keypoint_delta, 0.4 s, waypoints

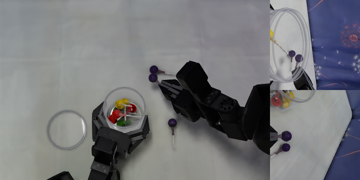R 77 793 247, -57 64 51, 66 -1 75, 2. L -20 811 201, 32 18 93, 94 0 -33, 99. Camera 862, 0 96 29, 100 0 0

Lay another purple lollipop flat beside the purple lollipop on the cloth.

R500504404568501558572501538 L500500500482500507518500494
